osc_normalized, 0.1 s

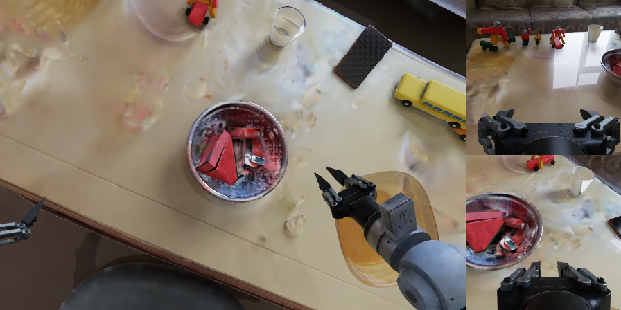R 464 -216 137, 53 32 -78, 64 -76 12, 26. L 311 323 155, 80 -23 -56, -28 -96 -2, 103. Camera 293 79 862, 21 -14 -97, 22 -96 19

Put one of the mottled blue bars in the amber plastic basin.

[0.014, 0.012, -0.001, -0.022, 0.012, 0.027, 0.51, 0.000, 0.000, 0.000, 0.000, 0.000, 0.000, -1.00]
